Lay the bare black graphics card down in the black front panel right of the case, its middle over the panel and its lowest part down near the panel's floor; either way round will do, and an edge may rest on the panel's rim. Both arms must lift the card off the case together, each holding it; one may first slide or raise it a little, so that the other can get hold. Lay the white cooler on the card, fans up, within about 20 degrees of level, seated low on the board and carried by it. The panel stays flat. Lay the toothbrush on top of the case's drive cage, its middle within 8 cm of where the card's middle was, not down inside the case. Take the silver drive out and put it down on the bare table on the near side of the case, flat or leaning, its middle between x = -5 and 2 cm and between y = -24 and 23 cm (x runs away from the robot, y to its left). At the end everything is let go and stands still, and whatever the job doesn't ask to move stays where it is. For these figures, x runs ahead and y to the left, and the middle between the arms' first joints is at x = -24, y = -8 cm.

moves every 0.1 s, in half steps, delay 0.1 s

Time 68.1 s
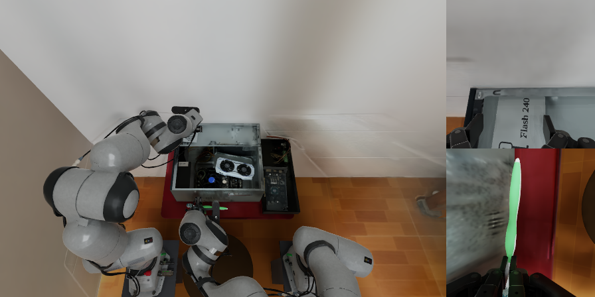C562 R473783325501588547499547412007e548677217 L457762417500587550600502496077e419645296

L522528522498504494500
L524522521500504494500
L524518521500504494500
L524516521500504494500
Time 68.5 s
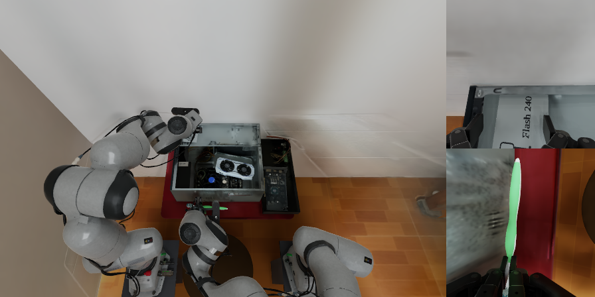C562 R473783325501588547499547412007e548677217 L457764417499587550600503496077e419645297

L524516521500504494500
L524516521500504494500
L521518518498504494500
L515518514496504495500
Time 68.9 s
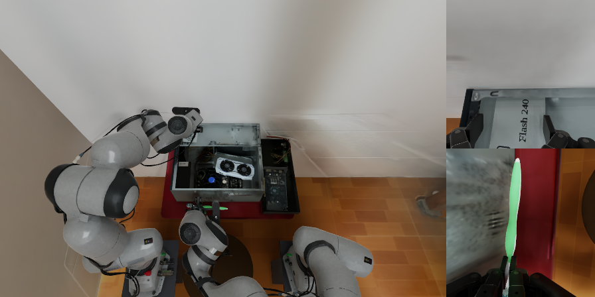C562 R473783325501588547499547412007e548677217 L458764419501586550600502496077e419646299

L509514508
L503506503
hold
L497492497
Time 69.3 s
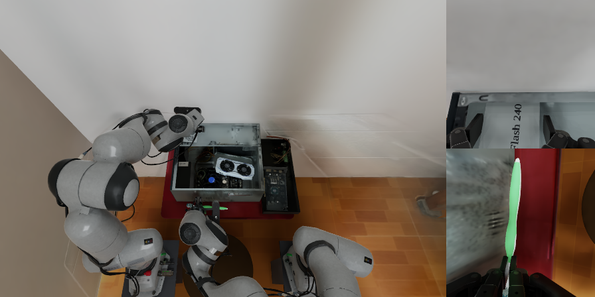C562 R473783325501588547499547412007e548677217 L460767420503587549600499495077e418647303

L496492495
L496492495
L496494493
L496494493
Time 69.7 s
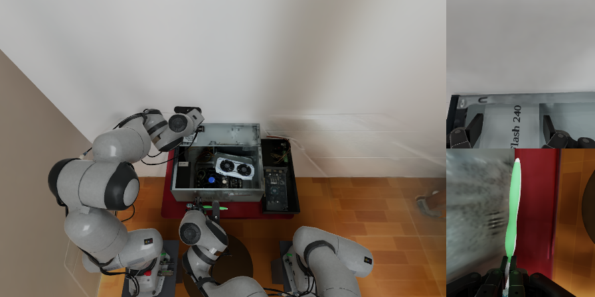C562 R473783325501588547499547412007e548677217 L460767421504587549600499493077e418647303

L496494493
L496494493
L496494493
L496496493
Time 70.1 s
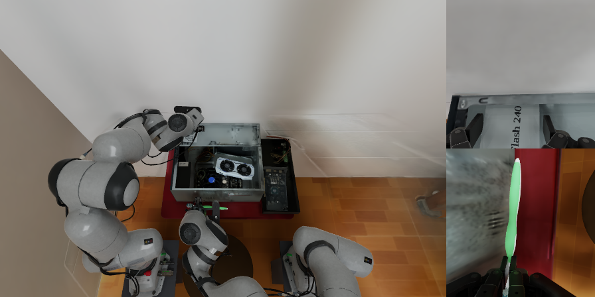C562 R473783325501588547499547412007e548677217 L460766421504587549600499494077e418647303

L497498491
L497502491
L498502494
hold
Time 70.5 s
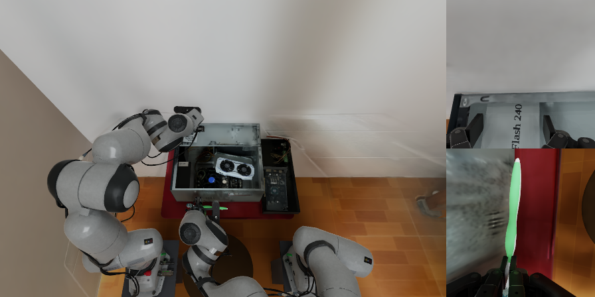C562 R473783325501588547499547412007e548677217 L460766420503587549600500494077e418647302

hold
hold
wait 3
R502490499 L501500502500498500460
R504478501 L501500502500498500460
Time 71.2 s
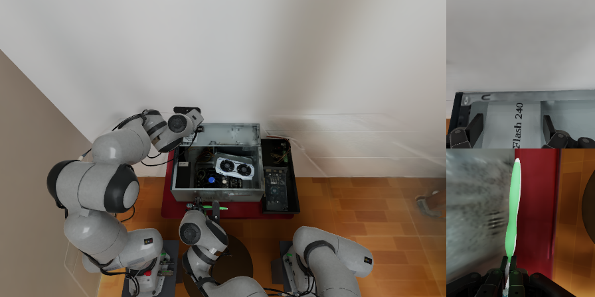C562 R473783325501588547499547412007e548677216 L460766420503587549600500494076e418646302

R510448499 L501500502500498500460
R516424499497500499493 L501500502500498500460
R528390495495500497493 L501498497496500499460
R534368495492500496493 L502494493490500501460
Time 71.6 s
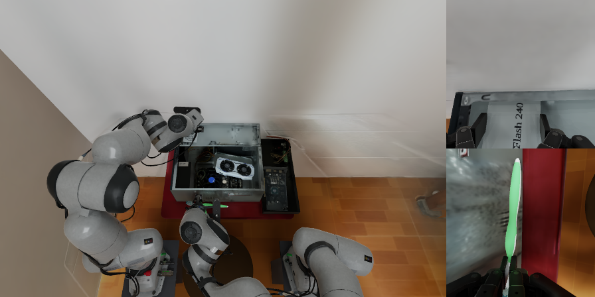C562 R473775326499587549498549413007e552675215 L460766420503587549600499494069e418646301

R547370507491498497493 L501492485482500502490
R556382521488498496493 L499490479478502503490
R573414554486498496494 L499478479482504502490
R585440577484498495493e511456539 L502470476489504504490
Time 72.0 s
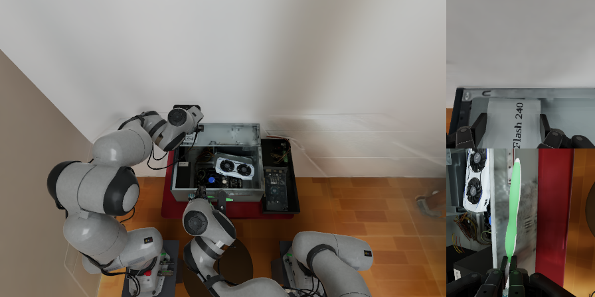C562 R479754328499588547497547412007e561671214 L460765418503591541600498496069e419646300

R598470602480498496493e491448560 L504448467501504502490
R605488617479498494493 L501430460509502503490
R603498630478498497493 L495428417520502504490
R597502636478498497493 L488432377529500505490
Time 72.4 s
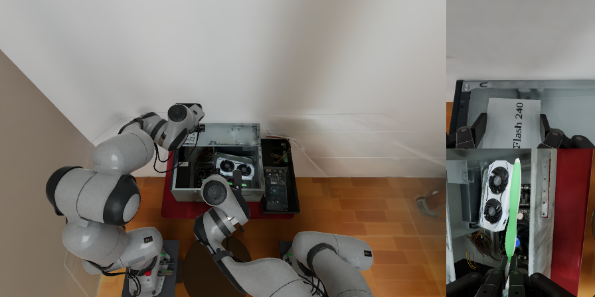C562 R495747343500591541498541409007e562665220 L462760414504592539600497495069e421644292

R583500647477498499493 L486448338525498504490
R571500653477498501493 L481462312519498506490
R542498663478496503493 L485468305515498506490
R518496673480496504493 L492470306514498504490
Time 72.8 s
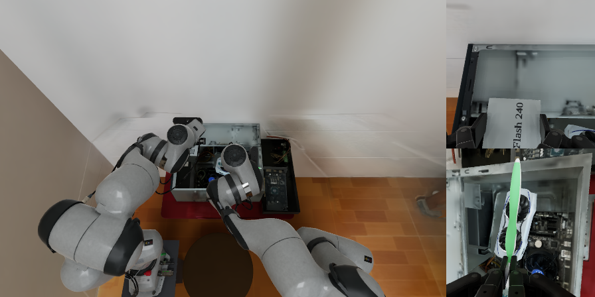C562 R510748361503594533498533406007e558657233 L463756395503590544600498496068e427642271

R479498676483496506494 L513474312511498501490
R452500660484496508493 L531476316508498499490
R442492627489496510493 L527476375508498499490
R439486613491500511493 L548478385510498499490
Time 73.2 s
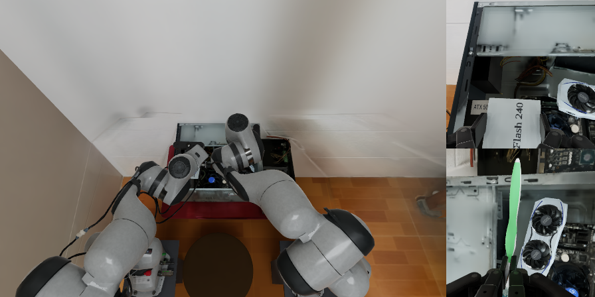C562 R515752386504597523500523403007e555649264 L466755364501589546600501497069e422649238

R452480582494500508494 L536480431508498497490
R457490591494500502494 L559486413505498496490
R466506586e423552560 L584490393
R469518589 L610492370
